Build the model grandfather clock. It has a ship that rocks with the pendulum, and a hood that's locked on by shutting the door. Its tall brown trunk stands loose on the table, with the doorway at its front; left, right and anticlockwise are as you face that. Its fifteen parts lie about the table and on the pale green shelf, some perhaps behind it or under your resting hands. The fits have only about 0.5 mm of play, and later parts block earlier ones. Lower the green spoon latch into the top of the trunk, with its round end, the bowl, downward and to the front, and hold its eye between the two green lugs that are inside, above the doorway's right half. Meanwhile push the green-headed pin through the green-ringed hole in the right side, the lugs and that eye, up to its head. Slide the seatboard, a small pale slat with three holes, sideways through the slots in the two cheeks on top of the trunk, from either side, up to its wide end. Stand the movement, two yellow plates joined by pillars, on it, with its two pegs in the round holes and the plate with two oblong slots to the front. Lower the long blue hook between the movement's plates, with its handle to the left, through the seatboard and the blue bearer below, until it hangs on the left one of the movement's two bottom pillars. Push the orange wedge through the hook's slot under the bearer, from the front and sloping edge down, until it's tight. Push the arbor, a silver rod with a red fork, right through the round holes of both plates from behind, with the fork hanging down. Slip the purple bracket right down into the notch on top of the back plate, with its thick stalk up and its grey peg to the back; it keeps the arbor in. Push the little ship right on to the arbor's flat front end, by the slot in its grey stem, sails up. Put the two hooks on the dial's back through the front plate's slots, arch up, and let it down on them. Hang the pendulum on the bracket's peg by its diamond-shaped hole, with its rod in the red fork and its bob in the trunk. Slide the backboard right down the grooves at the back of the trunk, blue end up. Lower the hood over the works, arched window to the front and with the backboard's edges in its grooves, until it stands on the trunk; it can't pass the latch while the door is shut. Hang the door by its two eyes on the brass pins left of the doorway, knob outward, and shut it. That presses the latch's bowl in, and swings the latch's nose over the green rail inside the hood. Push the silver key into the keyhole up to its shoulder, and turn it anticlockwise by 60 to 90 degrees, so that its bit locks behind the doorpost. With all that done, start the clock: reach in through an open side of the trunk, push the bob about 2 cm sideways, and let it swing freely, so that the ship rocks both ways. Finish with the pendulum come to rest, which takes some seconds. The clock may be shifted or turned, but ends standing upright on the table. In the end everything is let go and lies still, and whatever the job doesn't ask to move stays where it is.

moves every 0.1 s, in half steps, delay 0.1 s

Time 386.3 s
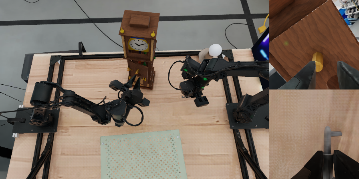C566 R549741346471595485474507596009 L494708354532499595578557474018

R464472498486536514500 L508500481474496468500
R463472500487536512500 L506498479474496468500
R463474500488536513500 L503498477472494467500
R461472499488536513500 L500496474472494467513
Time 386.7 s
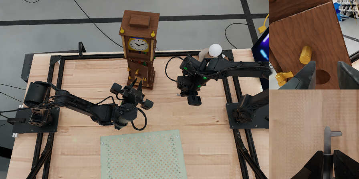C566 R543737346461591486495514599009 L496709349530508595588537469018

R463472500488536513500 L499492471474494468513
R463472500488536513500 L498490469474496468508
R463472500488536514500 L497488464474496468500
R464472498486536514500 L496488462472496469500
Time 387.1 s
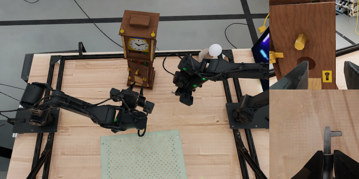C566 R535732346450586491521523595009 L497707342530520593595507468030

R464470498486534514500 L495488459472496469500
R466470499486536514500 L494488457472496469500
R466470499486536514500 L495486453473496470500
R464470498486536514500 L495486448473496472500
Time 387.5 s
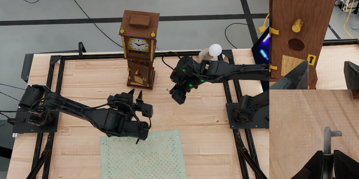C566 R529727346441581497542534584009 L496703333532531589594481472030

R466470499486536514500 L495488444471498471500
R465470501486534514500 L497492464482500482500
R463470500486536514500 L500498489494500493500
R464472498487536512500
